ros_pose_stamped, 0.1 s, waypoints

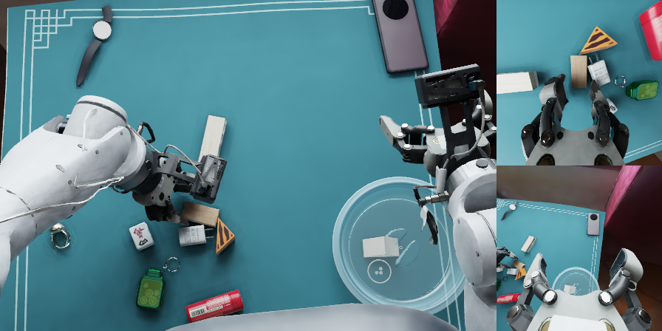R 461 -251 284, 82 10 -56, 14 -99 3, 121. L 401 96 29, -25 -44 -86, -94 31 11, 41. Camera 185 6 1092, 25 -2 -97, -7 -100 0
right_pose: {position: {x: 0.4610, y: -0.2505, z: 0.2839}, orientation: {x: -0.879, y: -0.071, z: -0.470, w: 0.019}}
right_gripper: {position: 0.1206}
left_pose: {position: {x: 0.4007, y: 0.0960, z: 0.0295}, orientation: {x: 0.576, y: -0.774, z: 0.107, w: 0.239}}
left_gripper: {position: 0.0414}

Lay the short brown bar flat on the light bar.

left_pose: {position: {x: 0.3998, y: 0.0961, z: 0.0211}, orientation: {x: 0.577, y: -0.774, z: 0.108, w: 0.236}}
left_gripper: {position: 0.0419}
